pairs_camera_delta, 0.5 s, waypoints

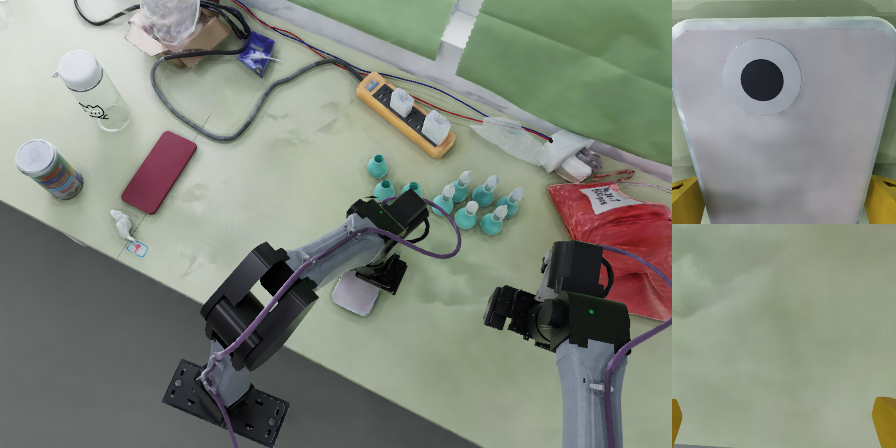R 302 155 900, 6 18 98, 93 34 -12, 92. L 56 87 1066, -1 33 94, 90 42 -14, 75. Camera 1049, 0 -33 -94

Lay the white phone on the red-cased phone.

R: position x=+0 y=+0 z=+0 rotation rx=+0.0 ry=+0.1 rz=+0.1 grip=+1 | L: position x=-101 y=-66 z=-38 rotation rx=+0.0 ry=+1.1 rz=+4.4 grip=-41
